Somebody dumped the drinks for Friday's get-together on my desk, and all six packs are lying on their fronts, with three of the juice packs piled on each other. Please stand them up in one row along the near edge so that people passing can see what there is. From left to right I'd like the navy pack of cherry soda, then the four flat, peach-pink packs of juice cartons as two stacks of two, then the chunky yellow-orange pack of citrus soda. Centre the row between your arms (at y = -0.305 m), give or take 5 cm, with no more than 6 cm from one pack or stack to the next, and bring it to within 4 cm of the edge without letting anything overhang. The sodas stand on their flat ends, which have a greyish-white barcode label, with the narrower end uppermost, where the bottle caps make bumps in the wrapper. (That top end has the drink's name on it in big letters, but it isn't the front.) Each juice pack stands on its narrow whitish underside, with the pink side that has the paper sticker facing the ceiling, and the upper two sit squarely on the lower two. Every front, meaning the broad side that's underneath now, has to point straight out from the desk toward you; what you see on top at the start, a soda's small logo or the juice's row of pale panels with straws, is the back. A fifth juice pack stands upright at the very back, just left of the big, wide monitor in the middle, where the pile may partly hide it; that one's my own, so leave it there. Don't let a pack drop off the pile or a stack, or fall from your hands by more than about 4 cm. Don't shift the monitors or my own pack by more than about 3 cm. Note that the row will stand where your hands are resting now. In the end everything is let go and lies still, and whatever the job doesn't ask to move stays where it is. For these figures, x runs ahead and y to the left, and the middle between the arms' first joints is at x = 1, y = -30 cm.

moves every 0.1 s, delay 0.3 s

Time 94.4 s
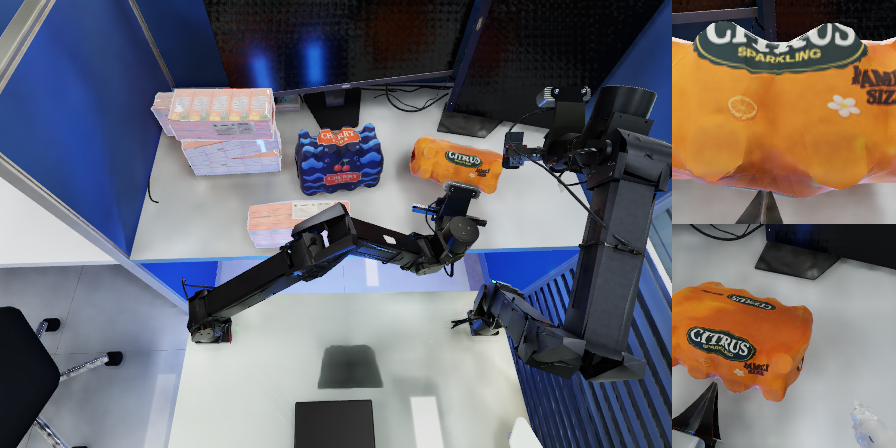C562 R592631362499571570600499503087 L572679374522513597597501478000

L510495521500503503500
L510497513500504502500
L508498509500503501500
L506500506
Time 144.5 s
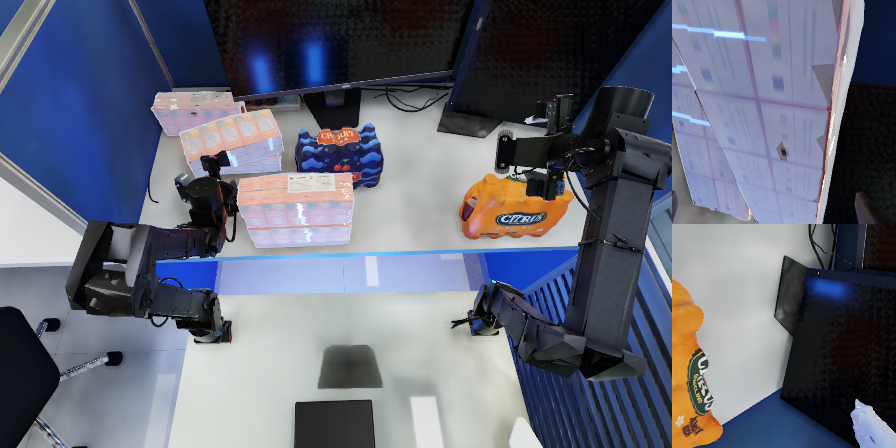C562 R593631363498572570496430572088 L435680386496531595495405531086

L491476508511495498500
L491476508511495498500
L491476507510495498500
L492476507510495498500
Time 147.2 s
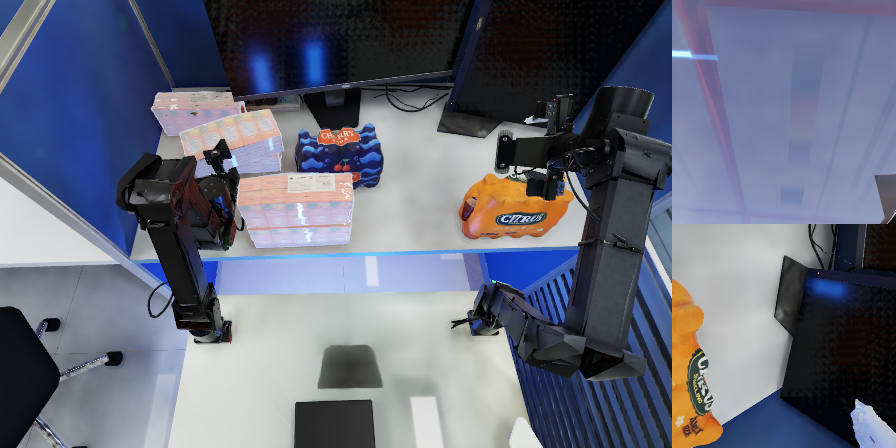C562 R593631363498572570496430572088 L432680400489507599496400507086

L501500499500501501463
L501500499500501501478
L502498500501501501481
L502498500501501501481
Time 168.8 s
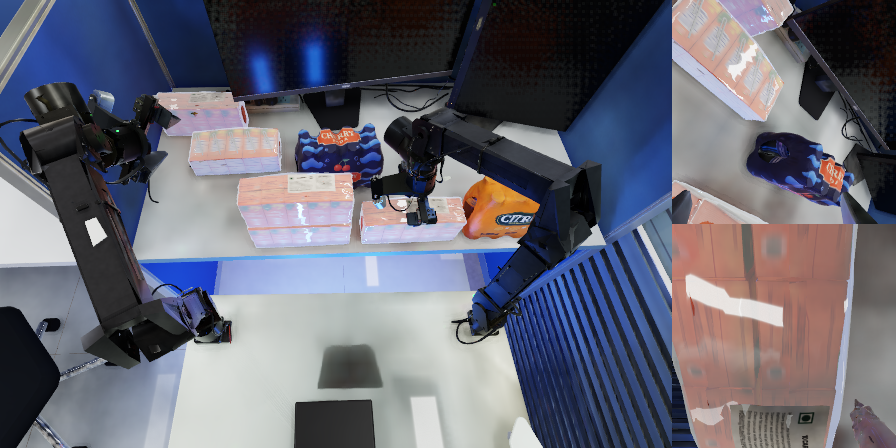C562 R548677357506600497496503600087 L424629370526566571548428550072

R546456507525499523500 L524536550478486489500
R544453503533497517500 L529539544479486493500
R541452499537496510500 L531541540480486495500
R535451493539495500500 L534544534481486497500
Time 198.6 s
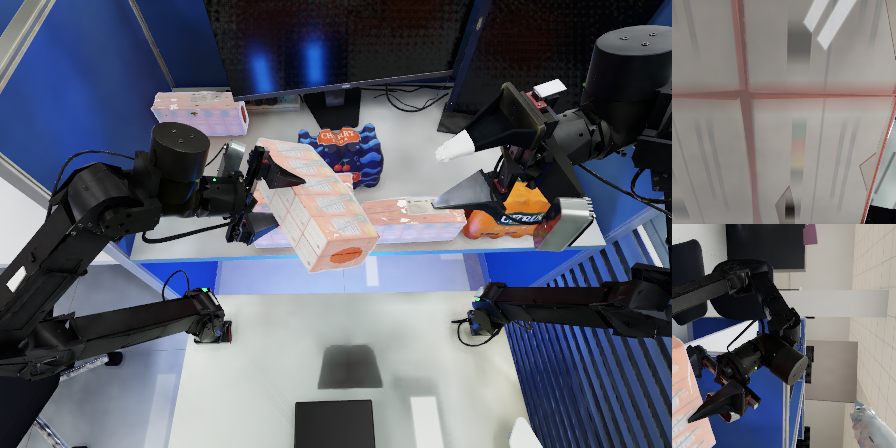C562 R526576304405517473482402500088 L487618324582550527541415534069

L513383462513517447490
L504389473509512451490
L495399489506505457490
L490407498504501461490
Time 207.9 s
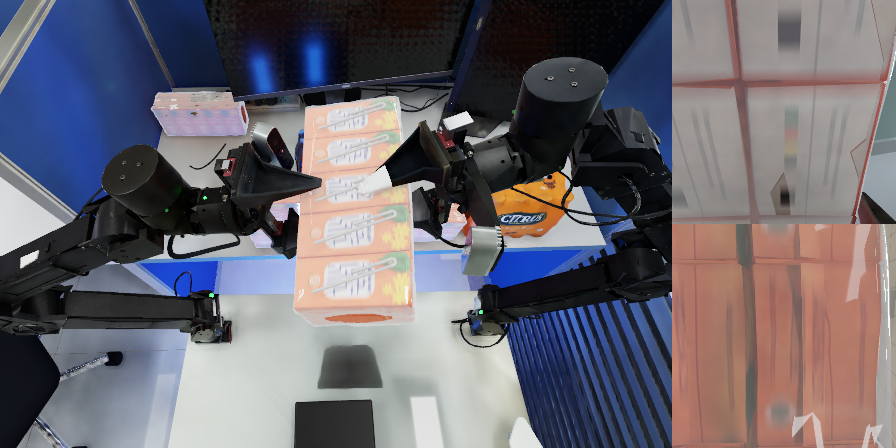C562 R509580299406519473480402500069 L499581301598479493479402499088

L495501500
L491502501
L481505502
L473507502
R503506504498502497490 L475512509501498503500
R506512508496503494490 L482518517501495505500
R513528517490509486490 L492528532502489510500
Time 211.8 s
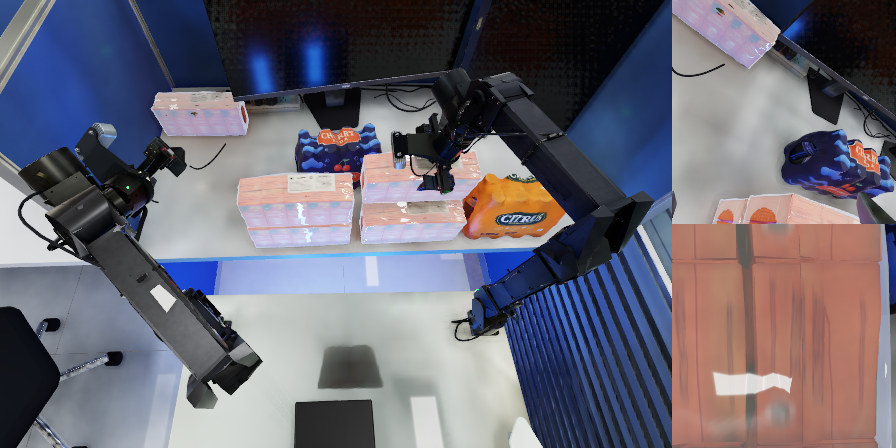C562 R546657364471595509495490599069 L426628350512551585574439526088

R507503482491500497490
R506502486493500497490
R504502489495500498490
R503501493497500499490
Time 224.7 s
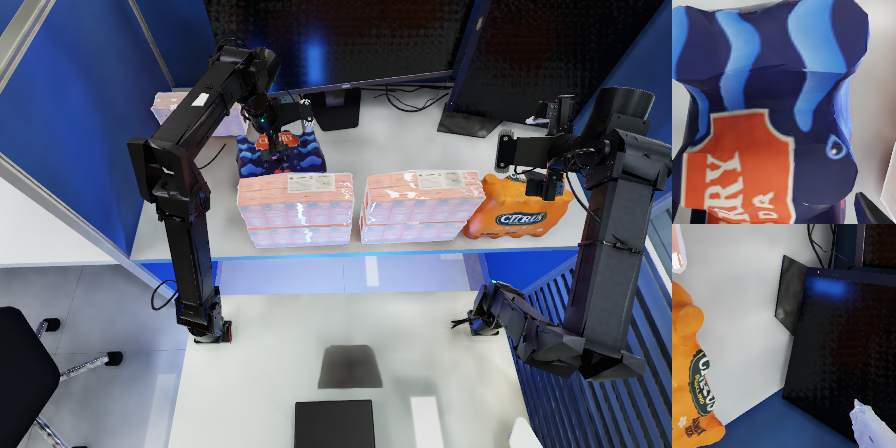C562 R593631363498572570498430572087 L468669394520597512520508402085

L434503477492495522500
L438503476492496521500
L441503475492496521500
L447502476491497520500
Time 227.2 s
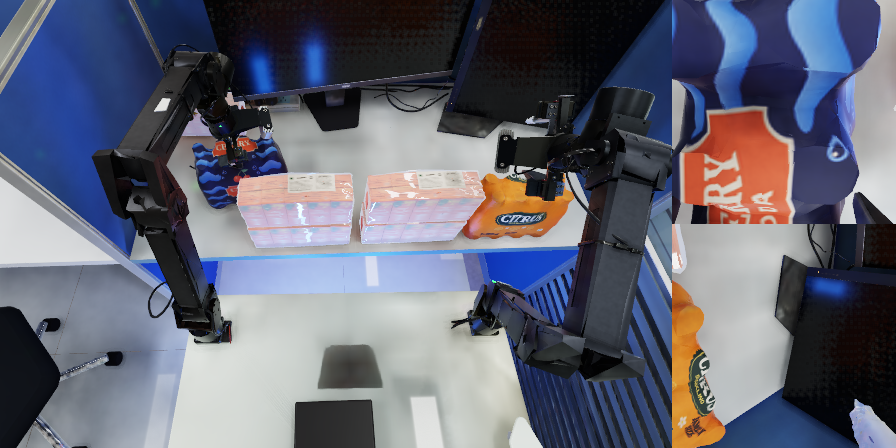C562 R593631363498572570498430572087 L444669389508599512526510404084

L498500495
L498500495
L498500496
L498500496
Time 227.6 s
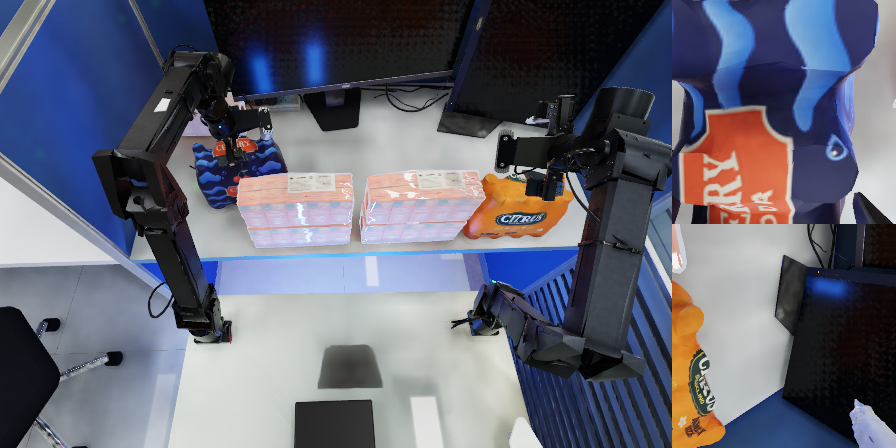C562 R593631363498572570498430572087 L444669389507599512524510403084

L498500496
L499500497
L500500497
L500501498
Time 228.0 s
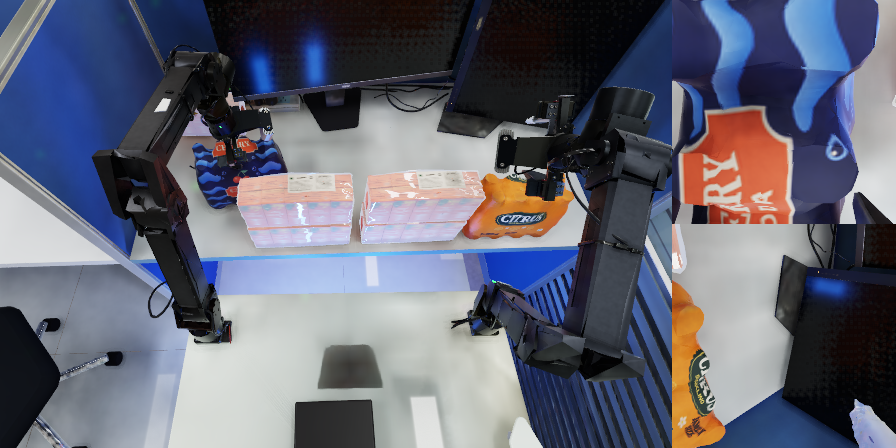C562 R593631363498572570498430572087 L444669388507599511523509403084

hold
hold
hold
L498501499
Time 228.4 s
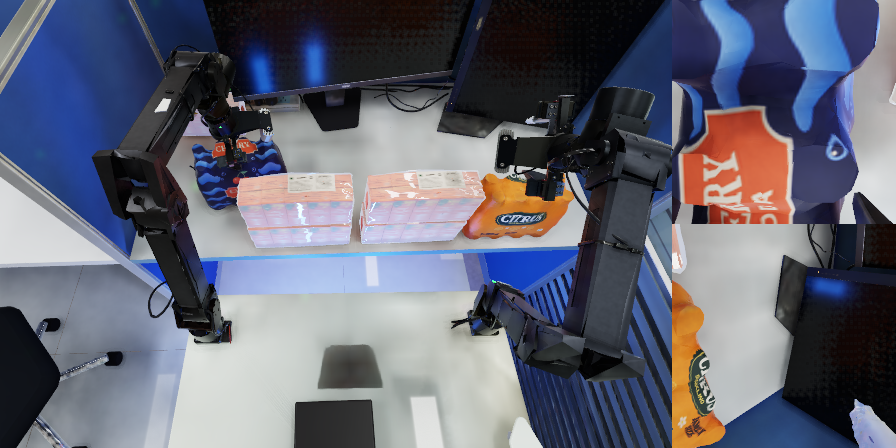C562 R593631363498572570498430572087 L444669388506599511523509403084

L496501498498499501500
L490502496497498504500
L484503494497498506500
L478503494497497508500
L472504493496496511500
L469505492496496512500
L466505493496496513500
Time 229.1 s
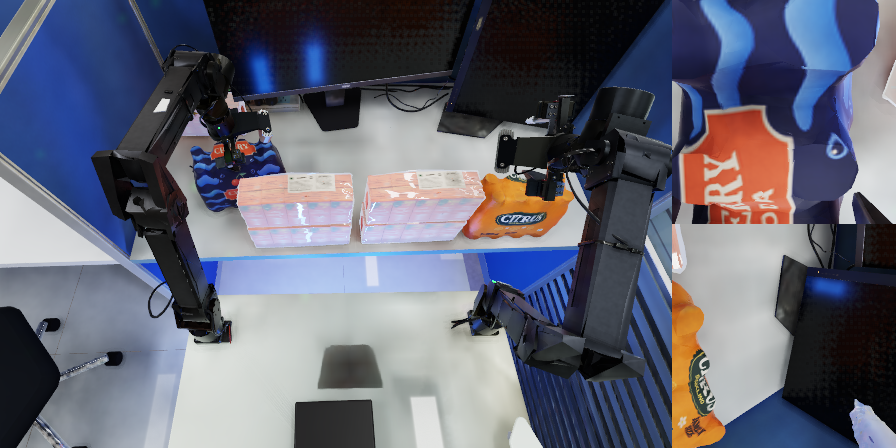C562 R593631363498572570498430572087 L443668386505599508524507403083

L466505494497497512500
L467505496498497510500
L467505496499497509500
L467505497499497509500
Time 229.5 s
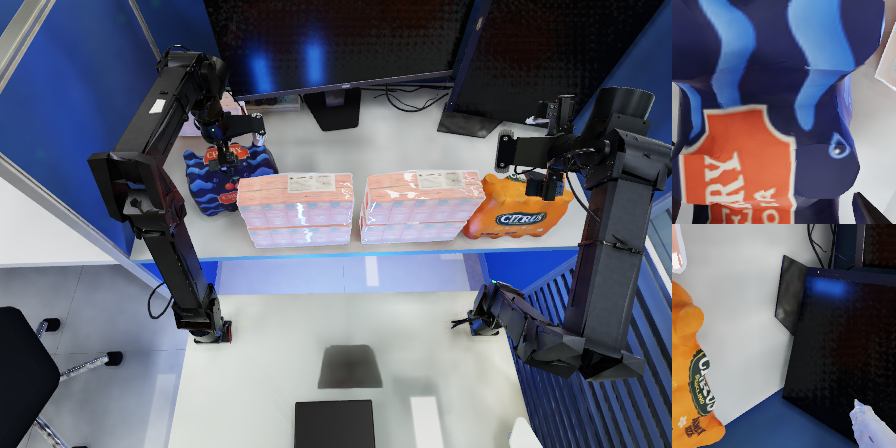C562 R593631363498572570498430572088 L439668383502600505526504403083

L465505497500497509500
L465505496500498508500
L462505494500498508500
L460505493500498508500
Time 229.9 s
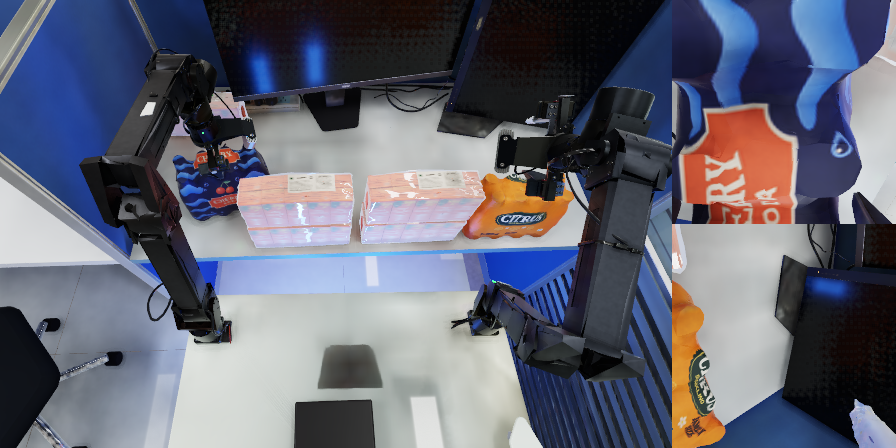C562 R593631363498572570498430572088 L433668380500600503528503404083

L459505490500499507500
L460505488500500507500
L462505486500502506500
L465505484499504506500
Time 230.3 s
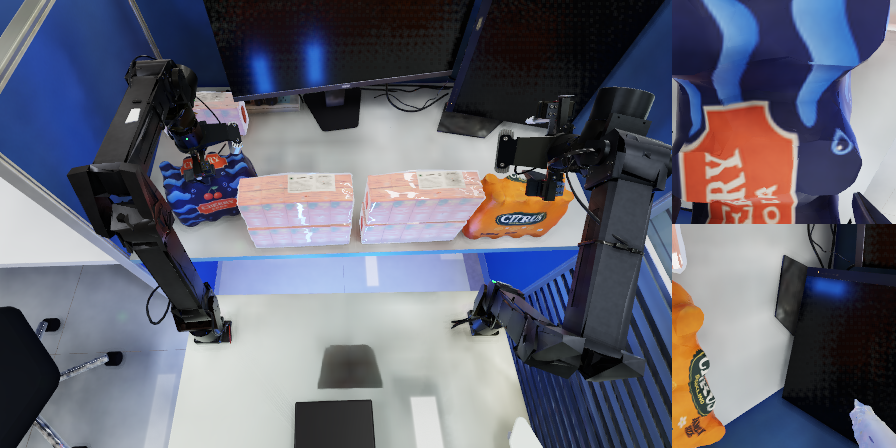C562 R593631363498572570498430572088 L426668376501600503530502405083

L469505480499506504500
L473505477499508503500
L480505475499510502500
L486505475498511500500
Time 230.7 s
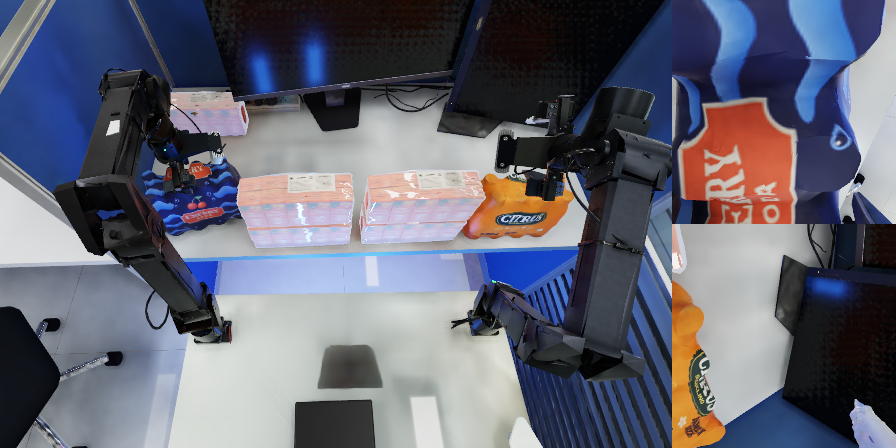C562 R593631363498572570498430572088 L418668369503600504528502404083

L492505477498512499500
L496504478497511499500
L498504480497510499500
L500504482497508499500
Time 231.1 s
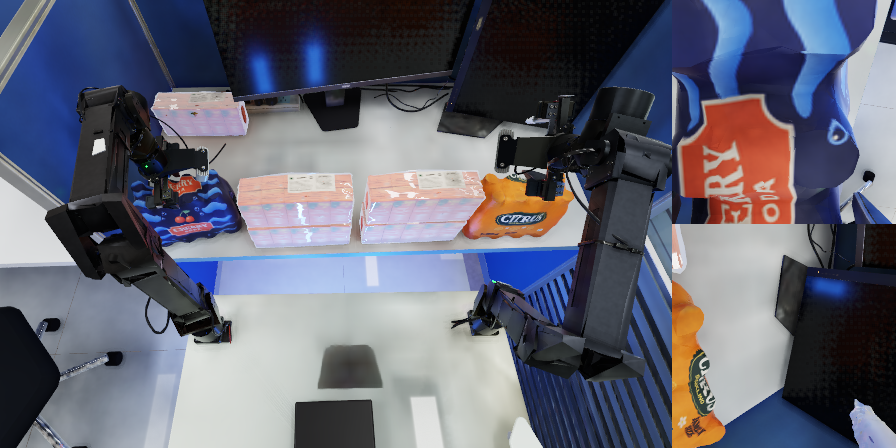C562 R593631363498572570498430572088 L414668360507600504518503402083

L500504485497507499500
L500504487498507499500
L499503495500506500500
L497503502502505500500
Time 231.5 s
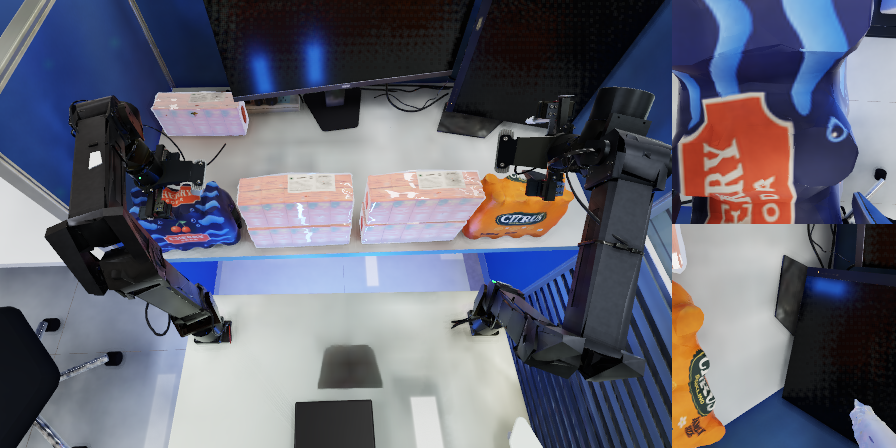C562 R593631363498572570498430572088 L414668354510599504507503400083

L496502508504503501500
L495502512506503502505
L495502512505502502500
L494502512504502502500
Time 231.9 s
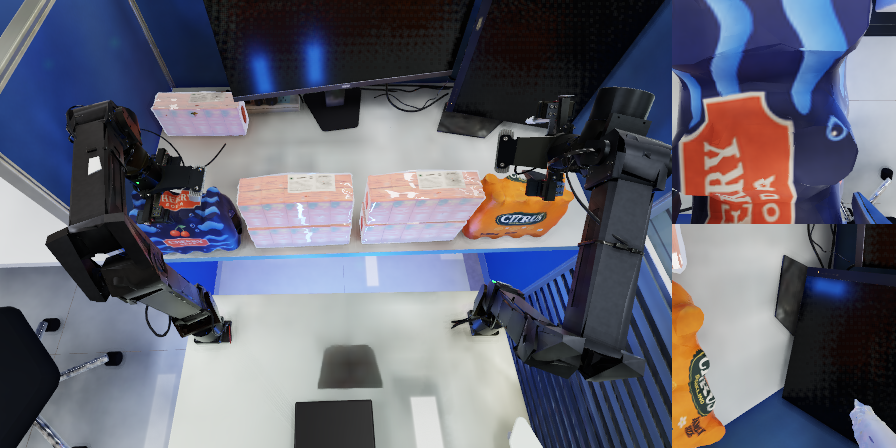C562 R593631363498572570498430572088 L415668352511599504503504400083

L494502511504502502500
L494502511504502502500
L494502511504502502500
L494502511504502502500
L495502511504502502500
L496502510504502502500
L496502510504502502500
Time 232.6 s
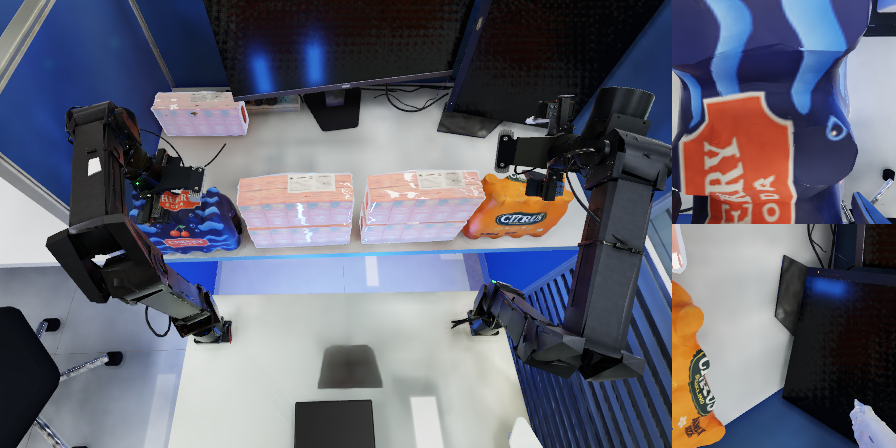C562 R593631363498572570498430572088 L415668352512599505503505400083

L496501510504502502500
L496502510504502502500
L496502510504502502500
L496502509504502502500
L496502510504502502500
L496502510504502502500
L496501510504502502500
L496501510504502502500
L494501511505502503500
L493501513506502504500
L491501518509502505500
L488500522511501506500
L487500526511501506500
L485500531511501507500
L486500531510502506500
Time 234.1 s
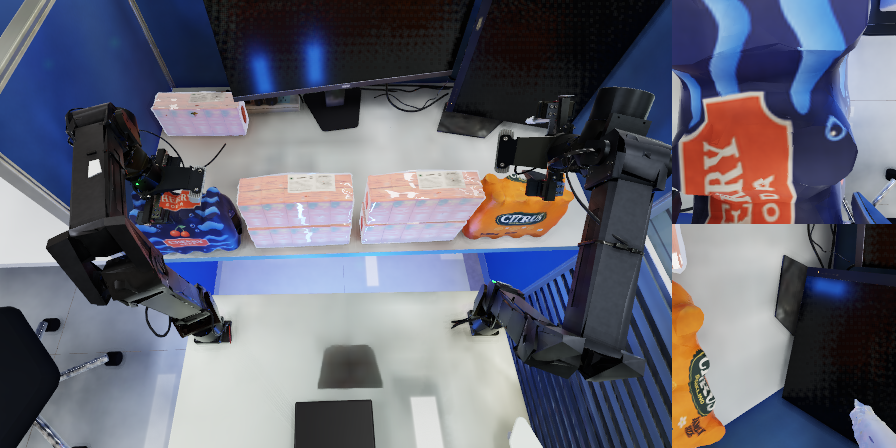C562 R593631363498572570498430572088 L415668351511599506502506400083

L487501530509502505500
L490502524507501504500
L494503517505500502500
L496504513504500502500
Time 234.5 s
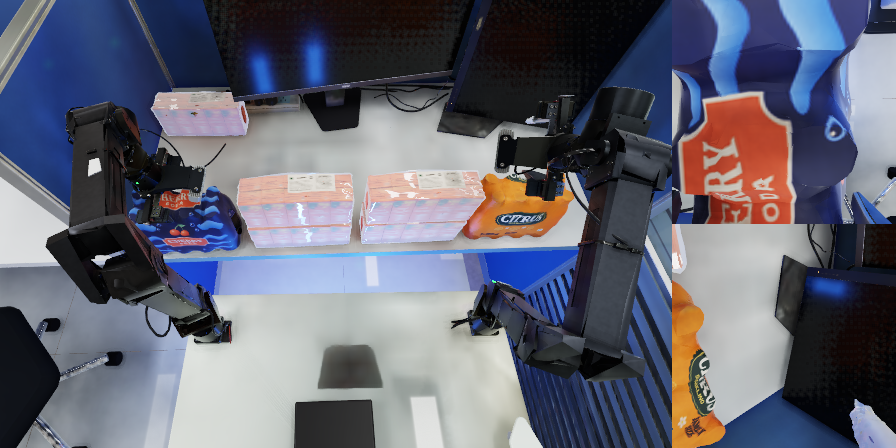C562 R593631363498572570498430572088 L414668352511599506501506400083

L497504511503500501500
L497504511503500501500
L496504511503500501500
L496504511503500502500
L496504511503500502500
L496504511503500501500
L496504511503500501500
L496504511503500502500
L496504511504500502500
L496504511504500502500
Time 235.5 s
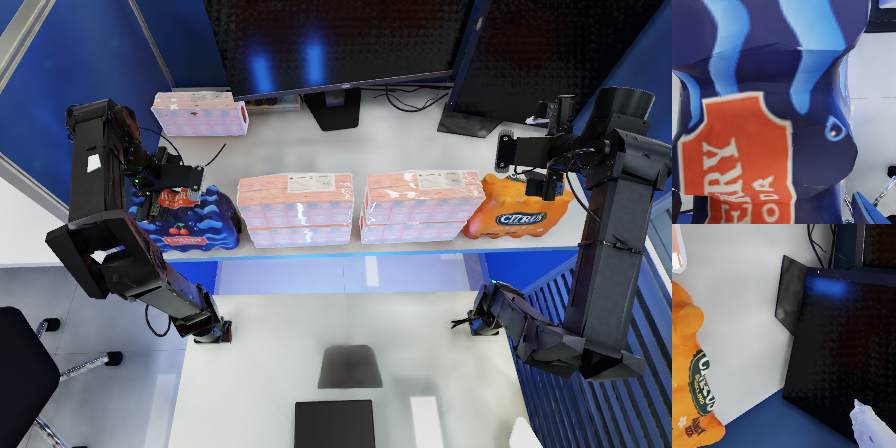C562 R593631363498572570498430572088 L414668353511599505500505400083

L496504511504500501500
L496503511503500501500
L496503511503500502500
L496504511503500502500
L496504511504500502500
L496504511504500501500
L496503511504500501500
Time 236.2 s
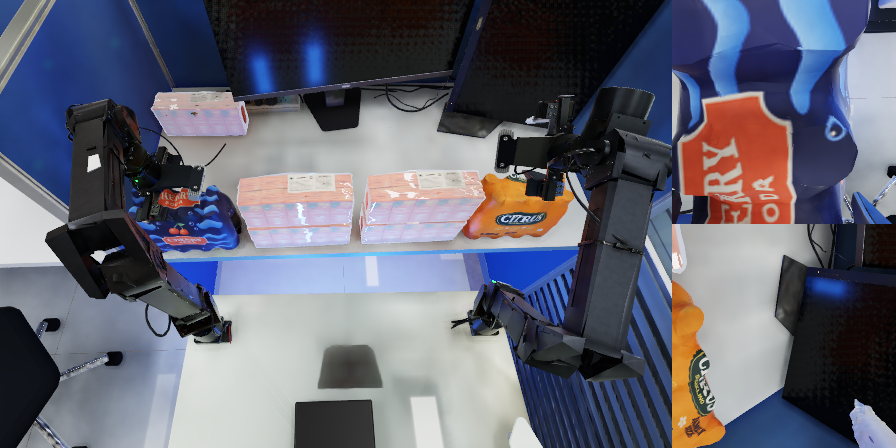C562 R593631363498572570498430572088 L414668353511599505500505400083

L496504511503500502500
L496504511503500502500
L497502508503500501514
L497501506504500501505
L498500503503500501500
L500496502504500501500
L500496503503499501500
L500497503
L499498504
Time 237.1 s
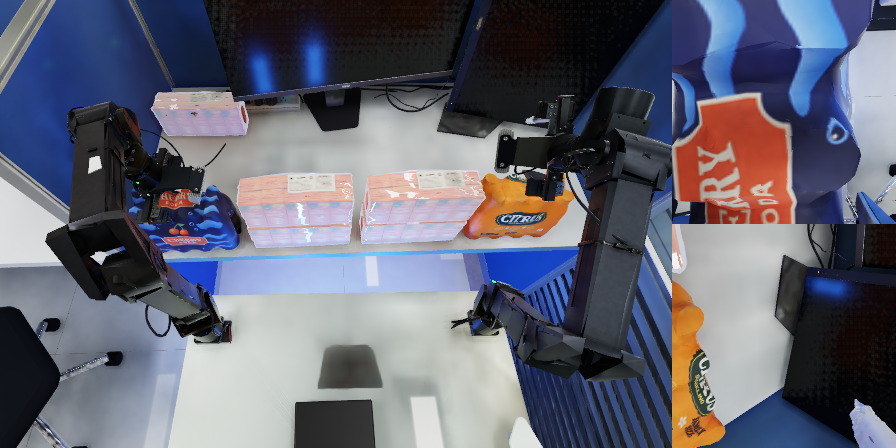C562 R593631363498572570498430572088 L414669353511599505499505400087

L499498504
L499498504
L499498504
L500498504
L500498504
L499498504
L499499503
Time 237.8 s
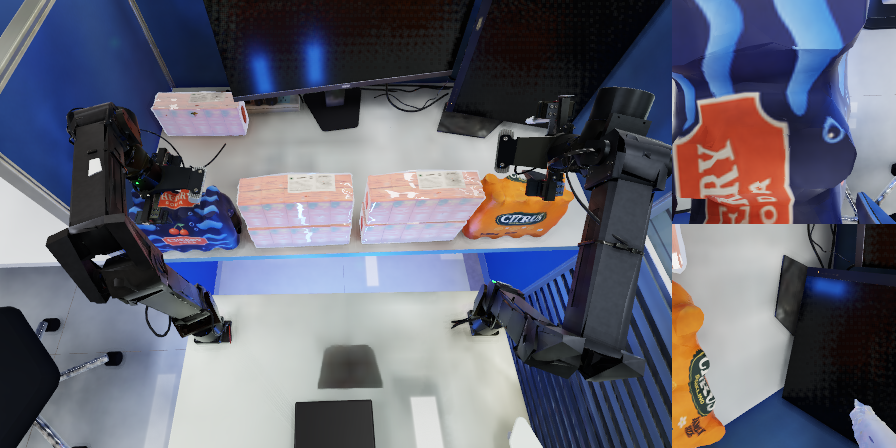C562 R593631363498572570498430572088 L414669352510599506499506400087

hold
hold
hold
hold
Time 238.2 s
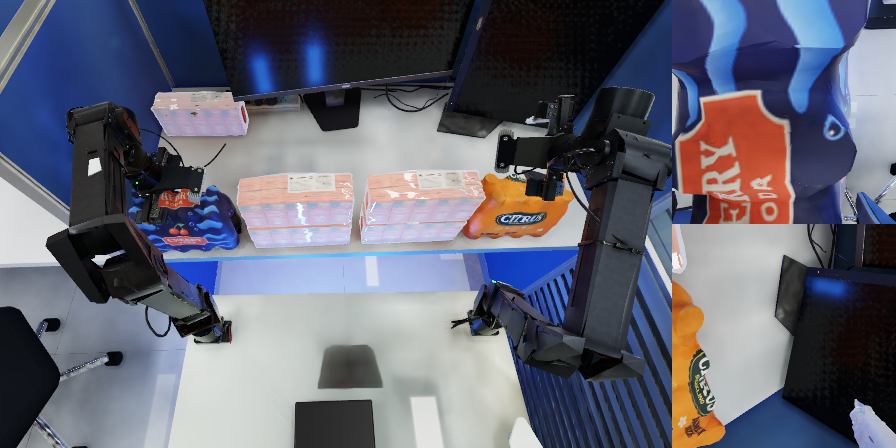C562 R593631363498572570498430572088 L414668353510599506500506400087

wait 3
L501496500
L502492500
L502482501503500500500
L503475502504500500500
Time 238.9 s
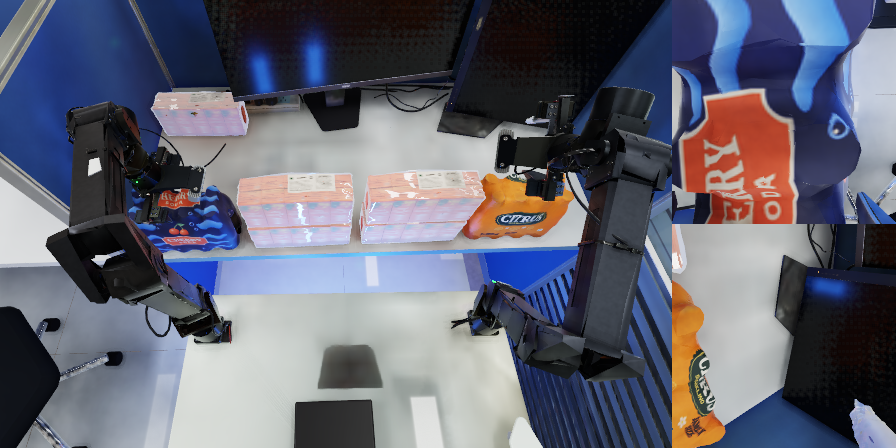C562 R593631363498572570498430572088 L414668353510599507500507400087

L506467505512499501500
L508464507518498502500
L510456511527497503500
L511452514533496504500
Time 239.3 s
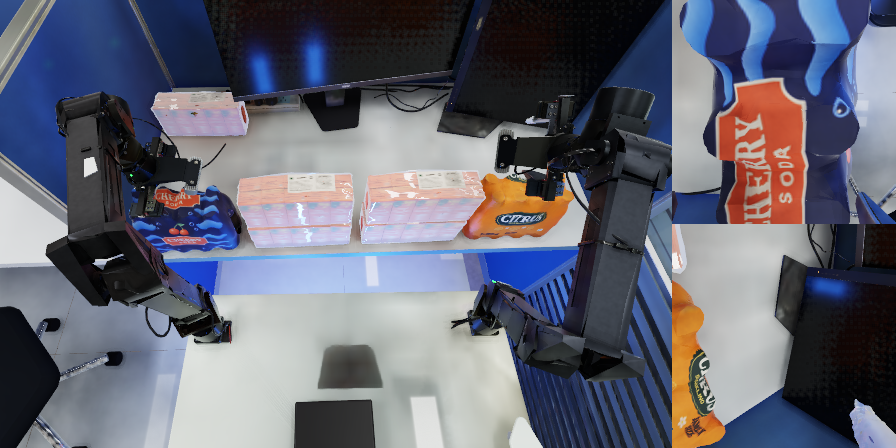C562 R593631363498572570498430572088 L414661354508599513500513401087

L512452511533496502500
L512453509531497501500
L509465506523498500500
L505475505516499500500
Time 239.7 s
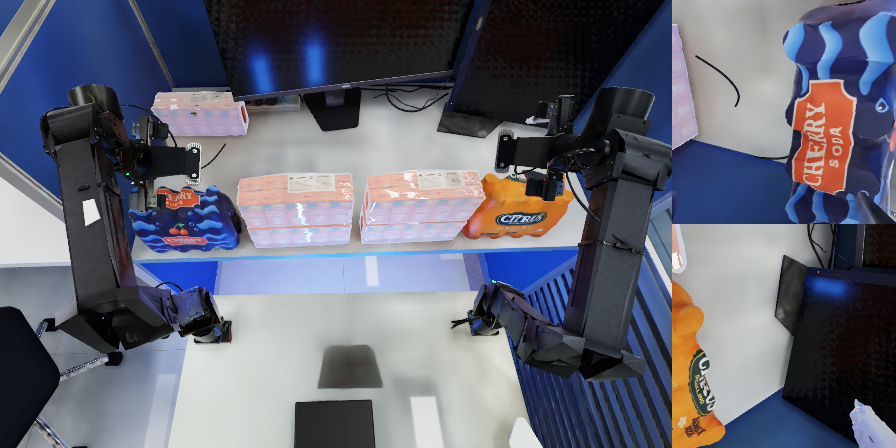C562 R593631363498572570498430572088 L418644357502588547501547412087

L501488504508499500500
L500495504503499500500
L500498504
L498499503
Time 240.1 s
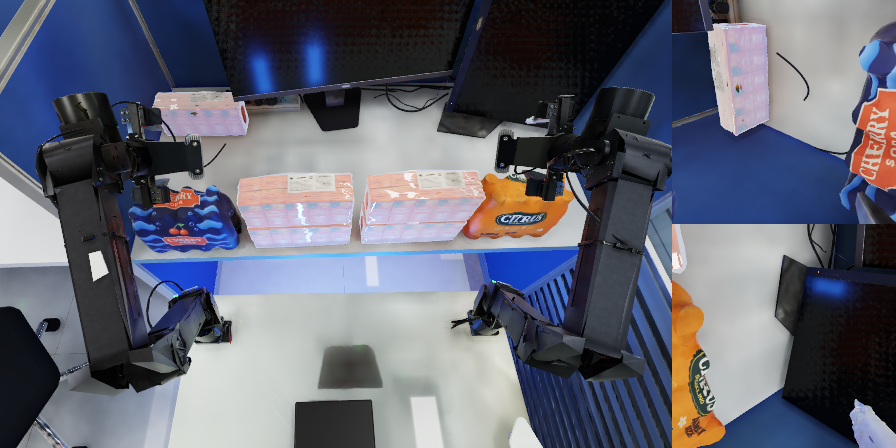C562 R593631363498572570498430572088 L421632358499572569502569428087

L497498503
L497498503
L498498502
L499498501
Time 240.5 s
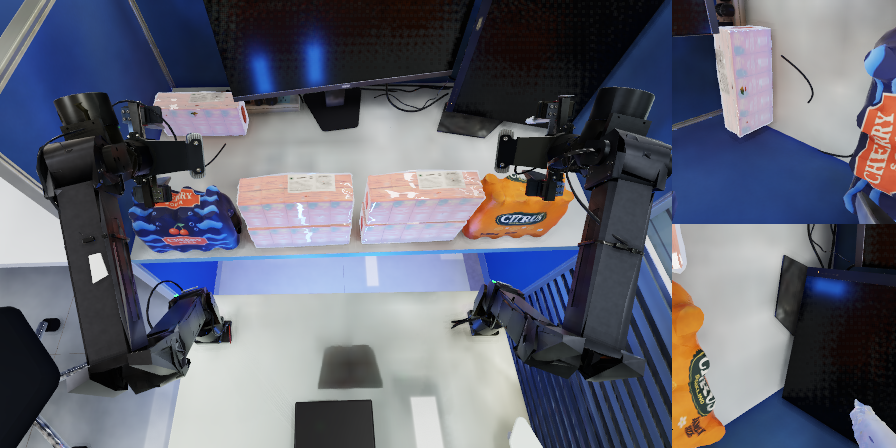C562 R593631363498572570498430572088 L422632359500572570502570428087

hold
hold
hold
hold
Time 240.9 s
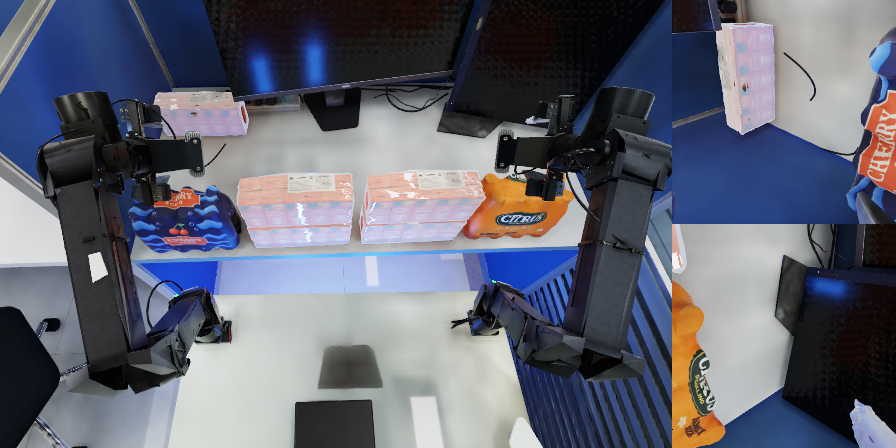C562 R593631363498572570498430572088 L422632359499571570502570429087

hold
hold
hold
hold
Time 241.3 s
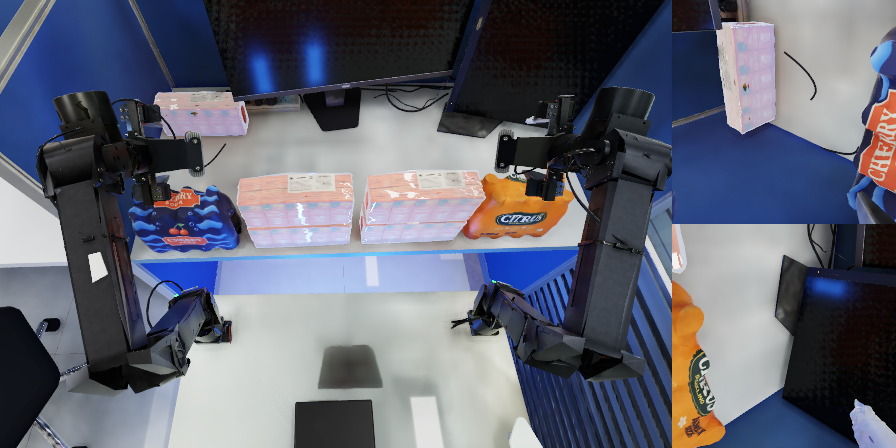C562 R593631363498572570498430572088 L421632359499571570502570429087

hold
hold
hold
hold
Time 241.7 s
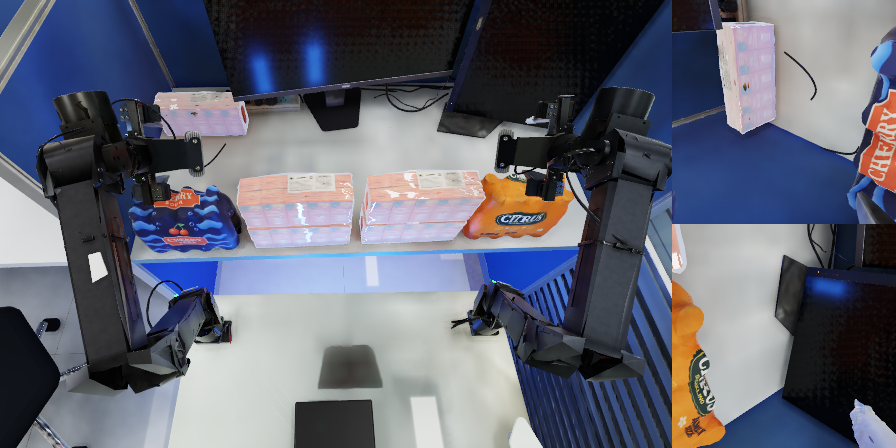C562 R593631363498572570498430572088 L421632359499571570502570429087

hold
hold
hold
hold
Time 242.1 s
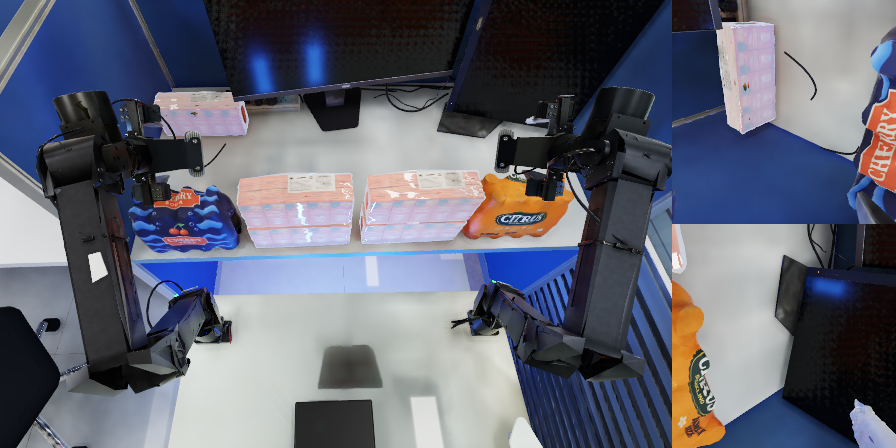C562 R593631363498572570498430572088 L421632359499571570502570429087

done
